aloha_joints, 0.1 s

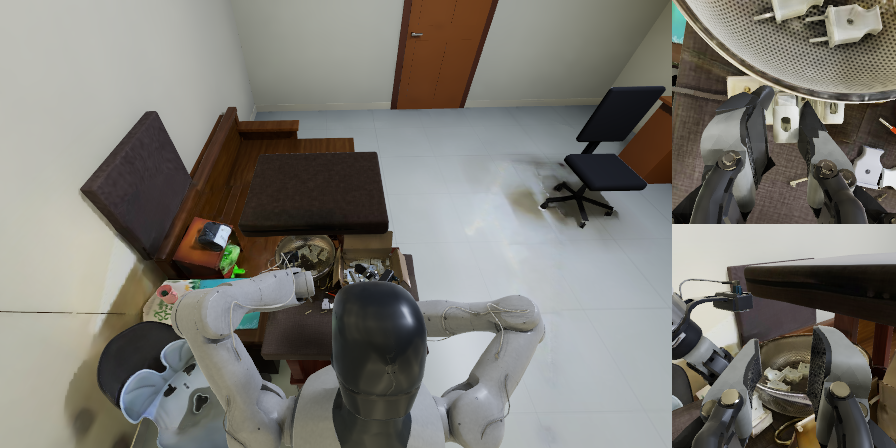R joints 28 -47 -46 -122 10 16 -56, 436 0 225, 59 73 35, 79 -60 -6, 31. L joints -68 -69 66 -117 -93 35 2, 468 208 87, 53 11 -84, 21 -98 0, 15. Camera -107 54 1078, 66 1 -75, -1 -100 -2
[-1.180, -1.209, 1.158, -2.049, -1.626, 0.604, 0.031, 0.12, 0.492, -0.819, -0.798, -2.134, 0.181, 0.281, -0.985, 0.26]

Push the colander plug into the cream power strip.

[-1.160, -1.213, 1.161, -2.037, -1.621, 0.598, 0.036, 0.00, 0.492, -0.819, -0.798, -2.134, 0.181, 0.281, -0.985, 0.26]
